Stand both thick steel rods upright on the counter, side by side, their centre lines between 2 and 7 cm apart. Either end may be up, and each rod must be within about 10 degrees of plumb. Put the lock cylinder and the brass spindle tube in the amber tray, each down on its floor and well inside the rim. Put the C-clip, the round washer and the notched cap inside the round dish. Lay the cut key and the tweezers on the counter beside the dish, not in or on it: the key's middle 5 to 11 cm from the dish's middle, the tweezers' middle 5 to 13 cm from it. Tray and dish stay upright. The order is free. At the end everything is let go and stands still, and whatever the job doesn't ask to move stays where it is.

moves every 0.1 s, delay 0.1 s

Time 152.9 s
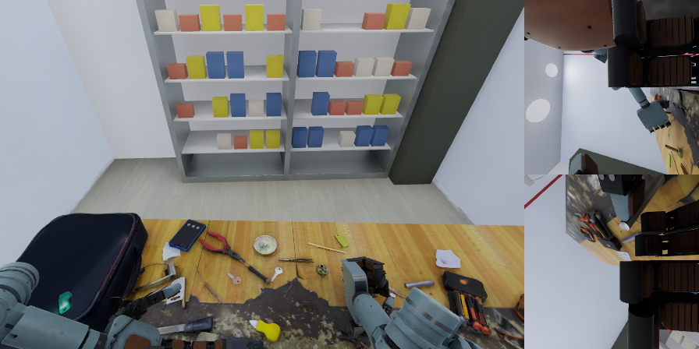C537 R576651327600507498499476403008e601624262 L467618298576439523565565461147e350594265 E500537

R500503499
R500503500
R500504500e493505487
R500504500e492506485
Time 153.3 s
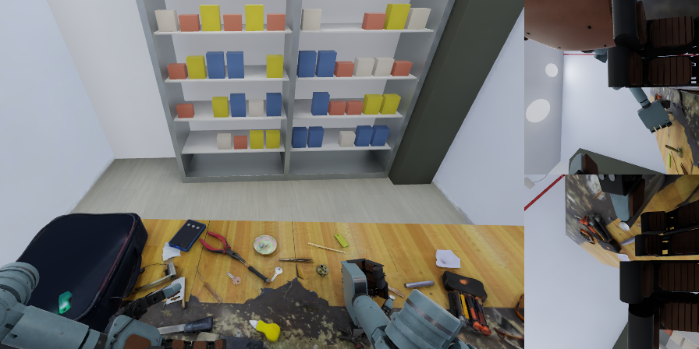C537 R576652327600506498500476403008e600625259 L467618298576439523565565461147e350594265 E500537

R499505498
R500500500
R500500500
hold
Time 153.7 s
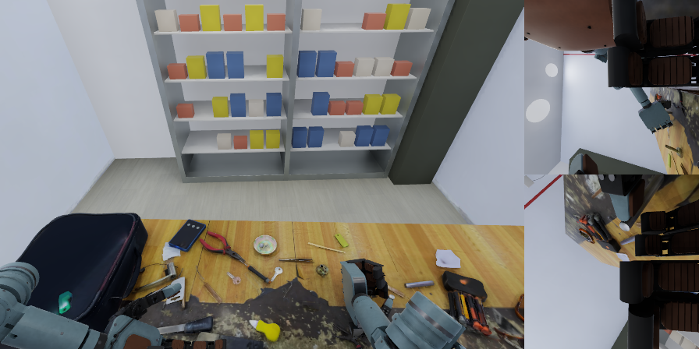C537 R576652327600507498500476403008e599626256 L467618298576439523565565461147e350594265 E500537

hold
R500501500500500500530
R500500500500500500530
R500500500500500500512
Re494503492
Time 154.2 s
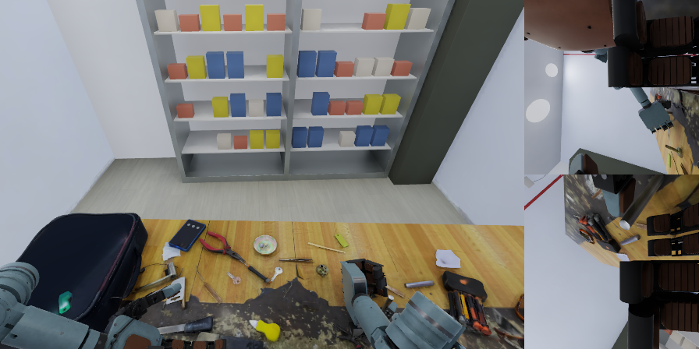C537 R576653327600507498499476403035e598626256 L467618298576439523565565461147e350594265 E500537

R499500500e493503490
R498501498
R496499498
R493498497
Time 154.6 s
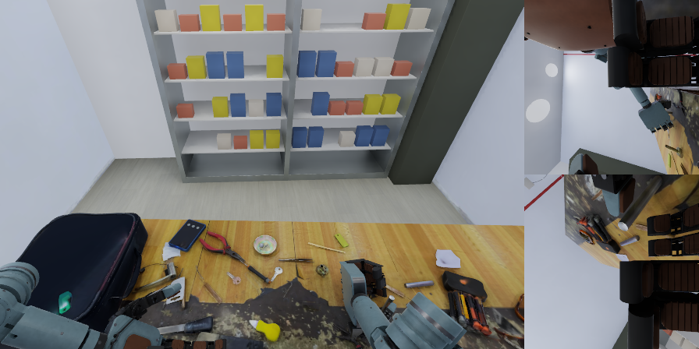C537 R575652326600507498499476403035e596626255 L467618298576439523565565461147e350594265 E500537

R487494498
R482490500
R481474501e473497504
R482461501e470494510
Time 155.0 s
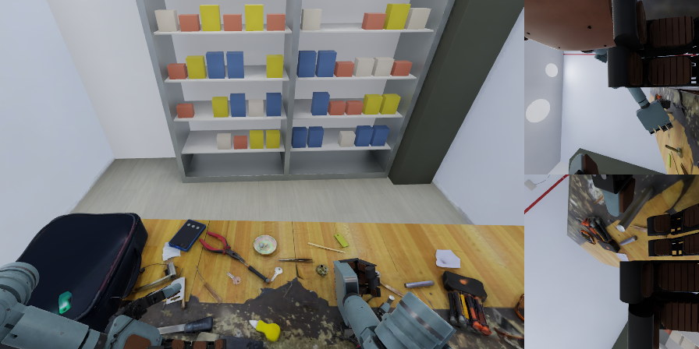C537 R569647326600506498499476403035e591626256 L467618298576439523565565461147e350594265 E500537

R488467500504499512494
R496476500507498523494
R503479498507499524500
R503479499508499524500
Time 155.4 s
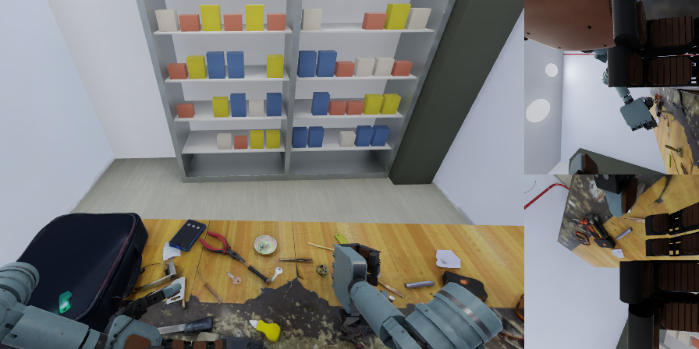C537 R565634325595532502507484402029e591626255 L467618298576439523565565461147e350594265 E500537

R509484502508499523500
R516488504508499524500e529508471
R525497506510502522500e583483483
R520503504506503511500
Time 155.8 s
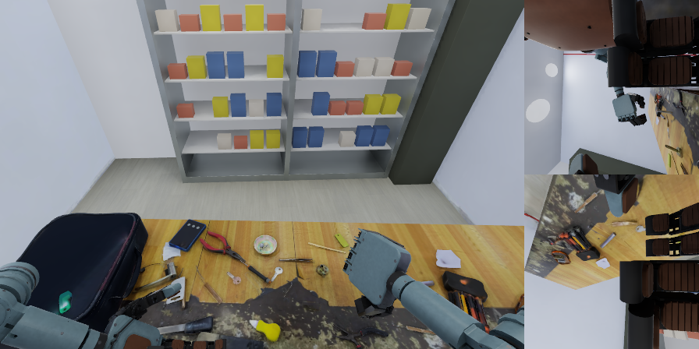C537 R568630326575566507510500401029e608623251 L467619299576439522565566461147e350593265 E500537

R517500504500497500500e574443526
R520499508502497511500e598416538 Le502487493
R536496516507496517500e594420490 Le502490495
R547499518509497520500e570445448 L500503499
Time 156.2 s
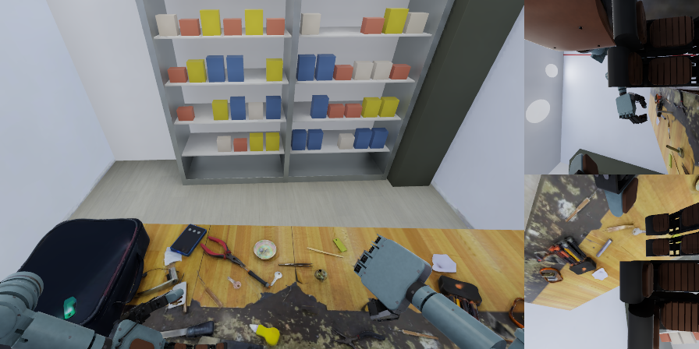C537 R575635328560579513513507401030e639610251 L467623299576439523565565460146e351596266 E500537

R543502514510497520500 L500506500
R540503512509498521500 L500507500
R540510513508499516500 L500505500
R538519511506500515500 L500503500
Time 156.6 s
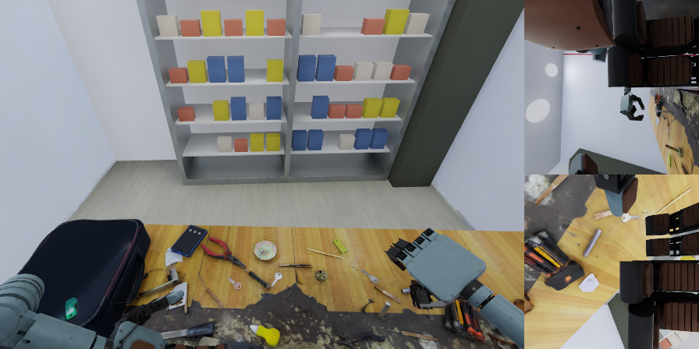C538 R593639334529592525512523403030e650606227 L469626298576439522564565460146e353597264 E500537

R519514503503500509500
R525527506502502507500
R534543511504500509500
R532542511503502509500
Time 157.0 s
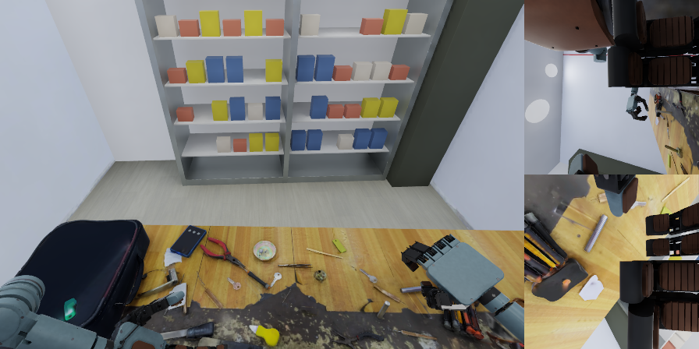C538 R605651338515594530509529405030e633620220 L469626298576439522564565460146e353598264 E500537

R523533507501502506500
R516526503500501503500
R512517501501501502500
R506510499
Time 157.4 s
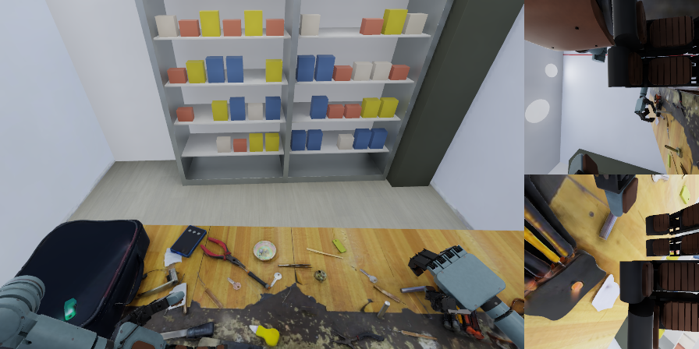C538 R612661341508595532506531405030e626625227 L469627298576439522564565460146e353598264 E500537

R502506497
R501504496
R501504496
R501504496
R501504496
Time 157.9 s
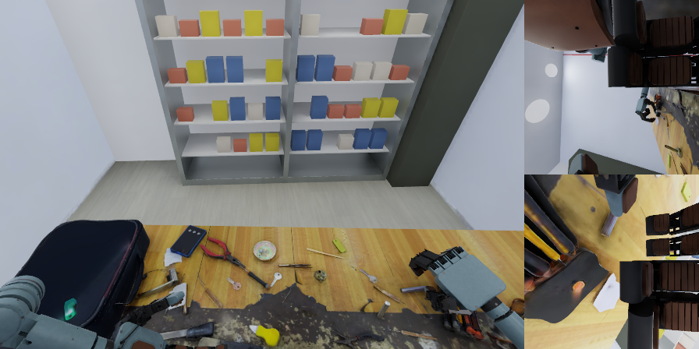C538 R612662341508594532505532405030e625626228 L469627298576439522564565460146e353598264 E500537

R501502498
hold
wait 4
R501503501500499500500
R503506501
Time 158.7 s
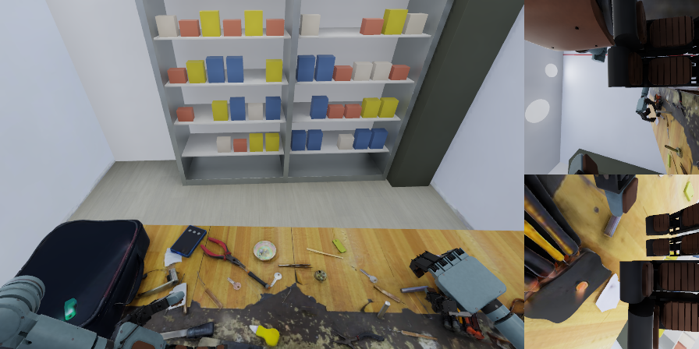C538 R612663341508594532506531405030e625626229 L469627298576439522564565460146e353598264 E500537

R506509503500498500500
R507512504500497500500
R506511504
R503509502
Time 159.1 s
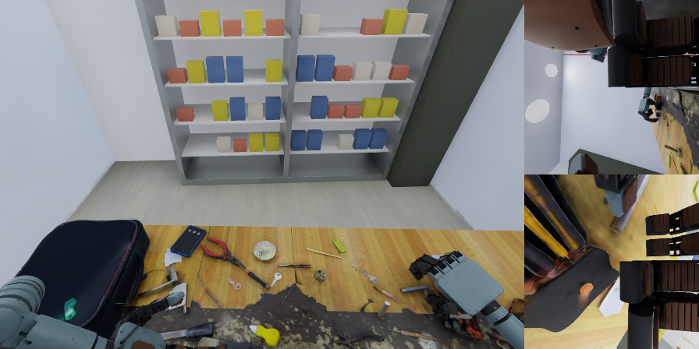C538 R615667342507594532509531405030e627626233 L469627298576439522564565460146e353598264 E500537

R501506501
R500503500
hold
hold
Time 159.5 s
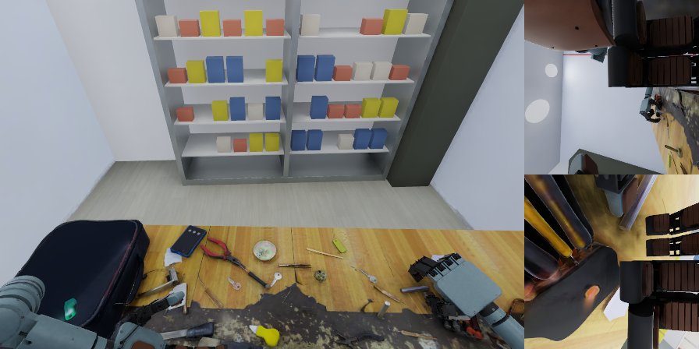C538 R615669342507594532509531405030e627626235 L469627298576439522564565460146e353598264 E500537

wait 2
R500501500
R500502500
R500502500
R500502500
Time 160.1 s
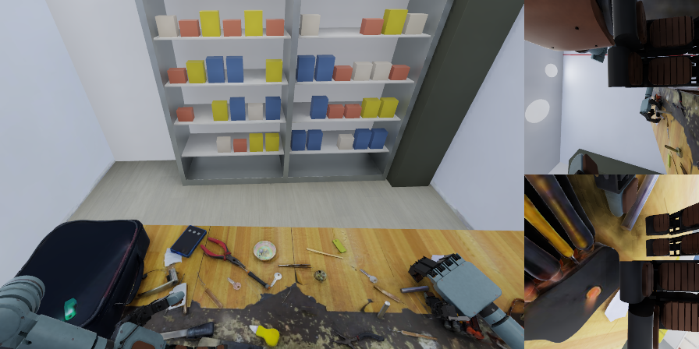C538 R615670342507594532509531405030e627626235 L469627298576439522564565460146e353598264 E500537

R500502500
R500502501
R500500500
R500500500
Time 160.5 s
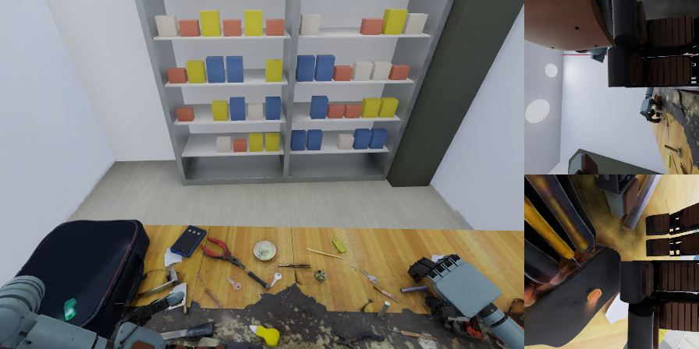C538 R615670342507594532509532406030e627626236 L469627298576439522564565460146e353598264 E500537

hold
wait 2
R500502500
R500504500
R500503500500499500479
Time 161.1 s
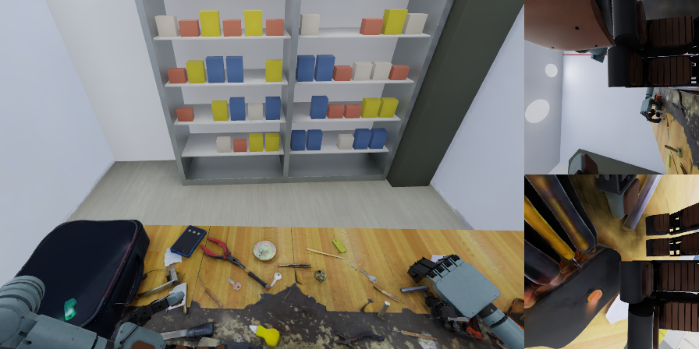C538 R615671342507594532509532406027e627626236 L469627298576439522564565460146e353598264 E500537

R500502500500499500480
hold
hold
hold
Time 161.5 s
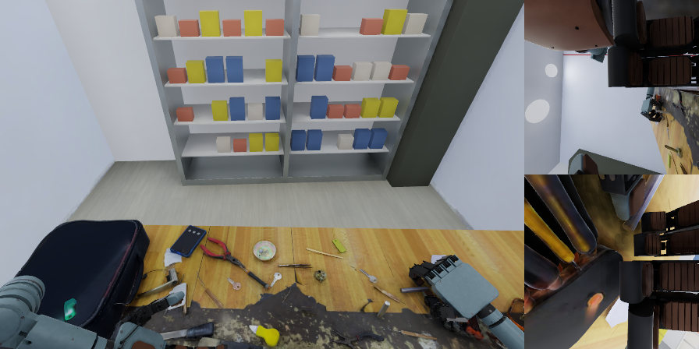C538 R615672342507594533510532406008e627626237 L469627298576439522564565460146e353598264 E500537

hold
R500492500
R500485500
R500477500
R500473500
R500483499
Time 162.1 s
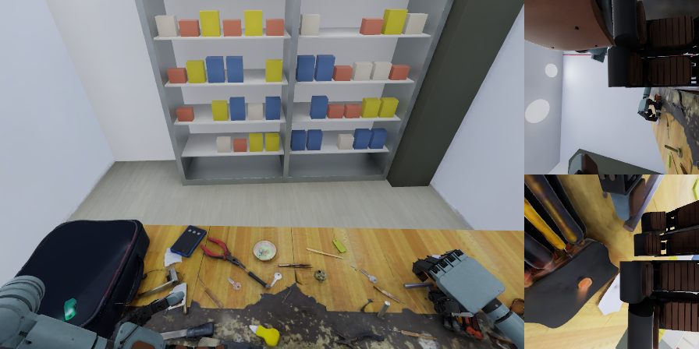C538 R615663342507594532509532406008e628625233 L469627298576439522564565460146e353598264 E500537

R500496499
hold
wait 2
R495488498499501496500
R491476497499501493500
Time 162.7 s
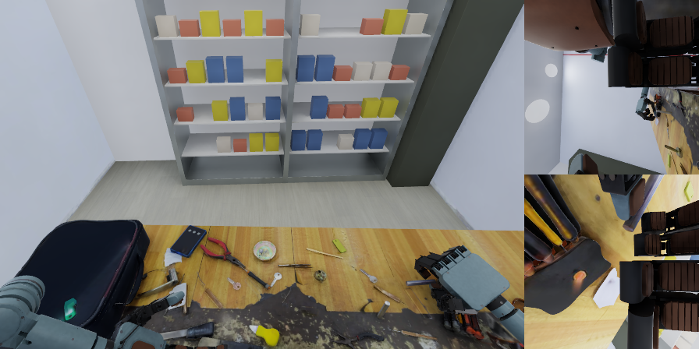C538 R615660342509595531509531405008e631623229 L469627298576439522564565460146e353598264 E500537

R483461493500500488500
R478450491500501483500
R470457489500500479500
R466468492500499479500
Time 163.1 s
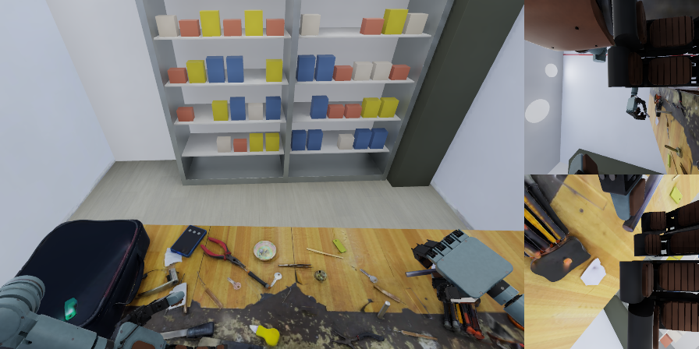C538 R606642339531590530512527405008e642613224 L469627298576439522564565460146e353598264 E500537

R479484491500499486500
R480493490499500482500
R467492492499502477500
R463490490498502474500
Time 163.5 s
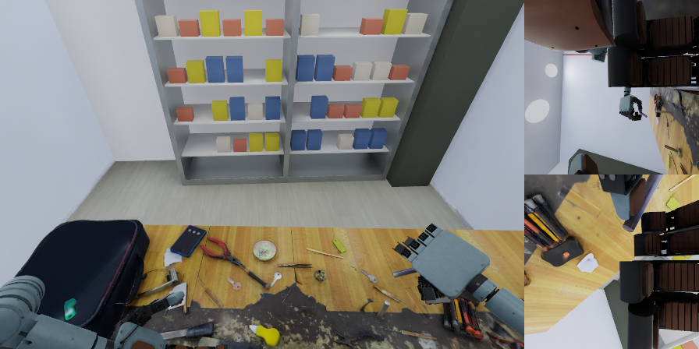C538 R595637336557577529518522404008e656599240 L469627298576439522564565460146e353598264 E500537

R463484496500502474500
R458485495499501478500
R455488492499500478500
R460494490499501477500
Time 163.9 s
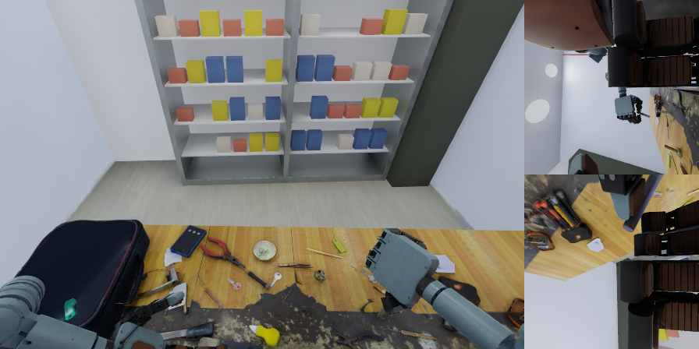C538 R579633333584549525522511403008e640604266 L469627298576439522564565460146e353598264 E500537

R460499488499501477500
R467508486499501476500
R474515484499501477500
R481523485499501479500e455519488
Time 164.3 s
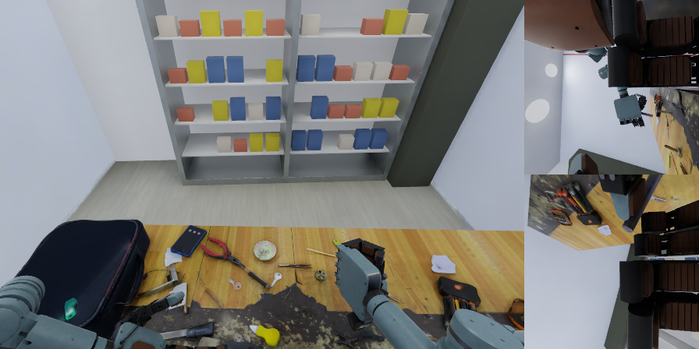C538 R567636327596514522522501403008e614613277 L469627298576439522564565460146e353598264 E500537

R486530487499501480500e465520479
R496535491499502487500
R502533497500501494500
R504524499500500496500
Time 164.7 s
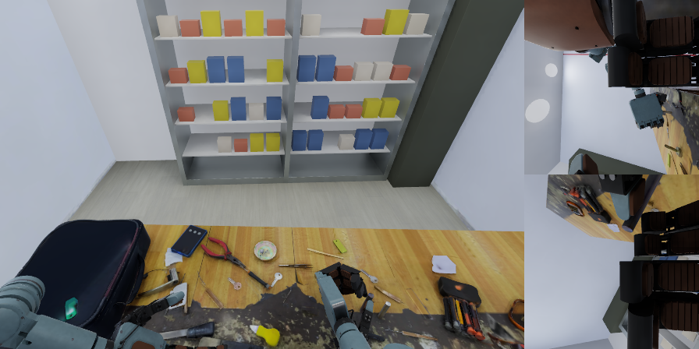C538 R564649324598494520520497402008e603618272 L469627298576439522564565460146e353598264 E500537

R503514500
R502506500e501504492
Re501503493
hold
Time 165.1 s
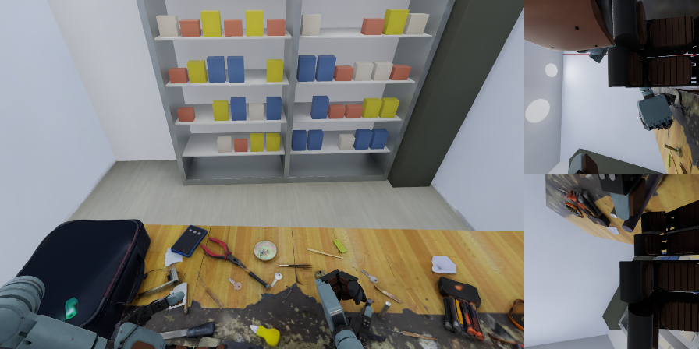C538 R565653323598493520520496402008e603619270 L469627298576439522564565460146e353598264 E500537

hold
hold
R501502501
R503504501499500501500
R505505501498500502500
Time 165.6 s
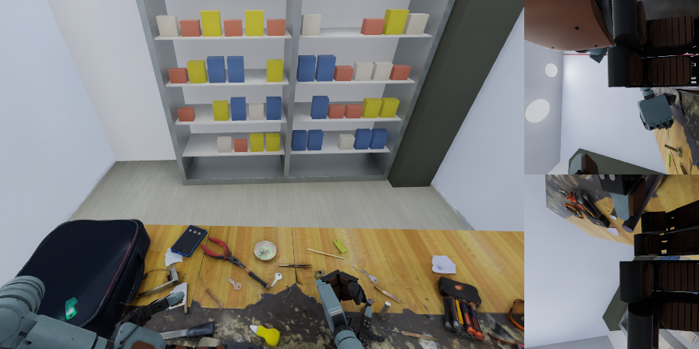C538 R565654324598493520520496402008e604620269 L469627298576439522564565460146e353598264 E500537

R506506501499500503500
R505504501e507504491
R503502501e504504490
R502502499
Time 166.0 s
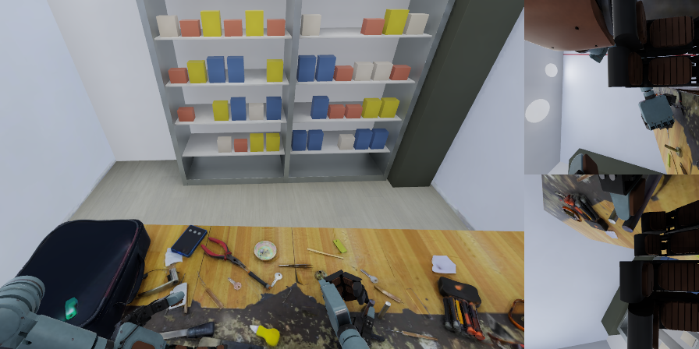C538 R567656324598497521520495402008e607620267 L469627298576439522564565460146e353598264 E500537

hold
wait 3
R500501500
R500502500
R500502500
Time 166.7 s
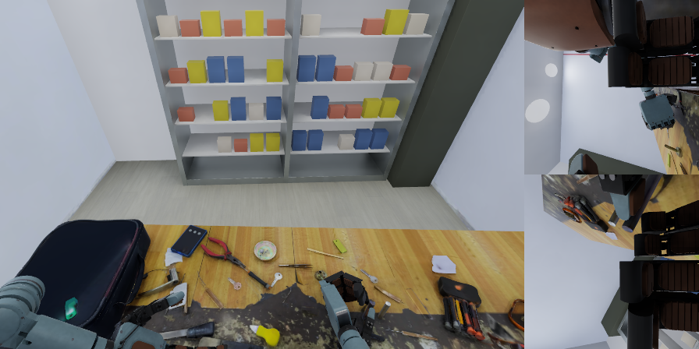C538 R567657324598497520520495402008e607621266 L469627298576439522564565460146e353598264 E500537

R500502500
R500502500
R500502500
R500502500e500503493
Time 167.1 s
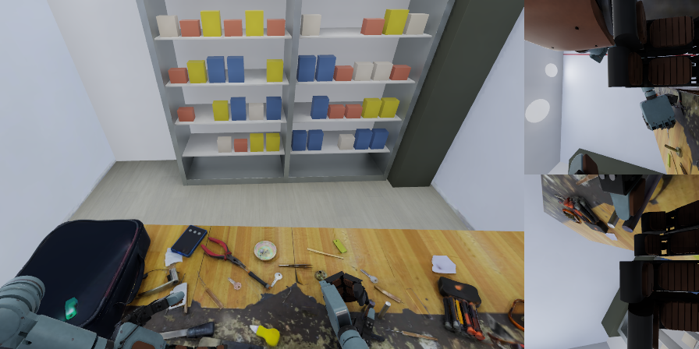C538 R567657324598497520520496402008e607621266 L469627298576439522564565460146e353598264 E500537

R500503500e500504492
R500500500
R500500500
hold
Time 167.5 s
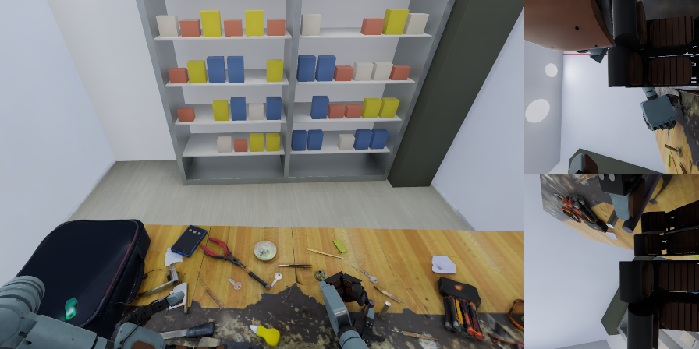C538 R567658324598496521520496402008e607622264 L469627298576439522564565460146e353598264 E500537

hold
R500500500500500500531
R500500500500500500531
R500500500500500500513
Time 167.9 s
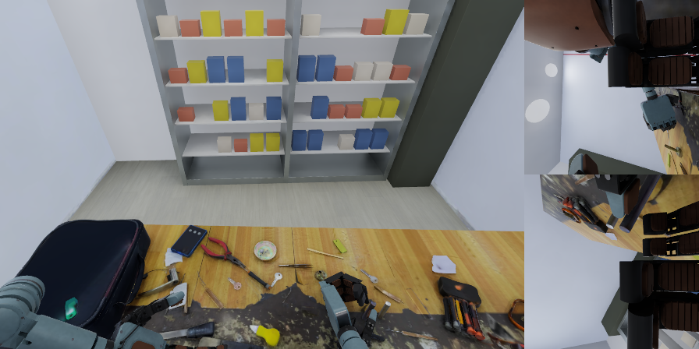C538 R568658324598496520520496402034e607622264 L469627298576439522564565460146e353598264 E500537

hold
R499499499
R499499499
R496498497
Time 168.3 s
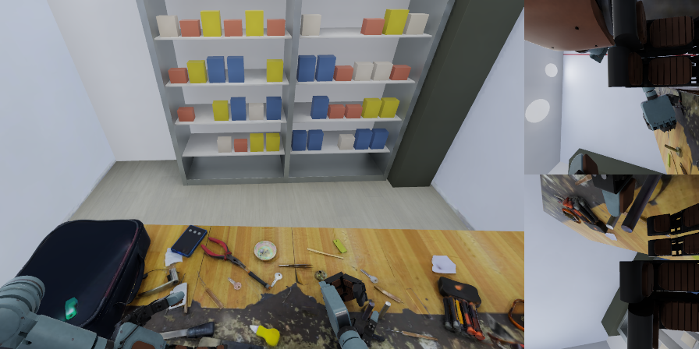C538 R567658324598496521520496402035e607622264 L469627298576439522564565460146e353598264 E500537

R494497495
R488494495
R482491495
R480475495
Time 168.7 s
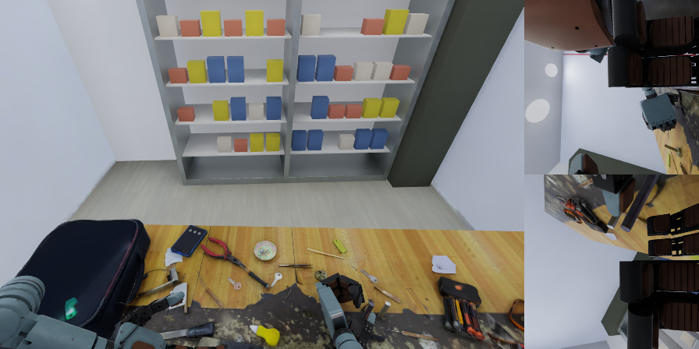C538 R563656322598496520520495402035e603622265 L469627298576439522564565460146e353598264 E500537

R481460495
R486456498500492501500
R491454500500484501500
R498474500500490501500e513498502
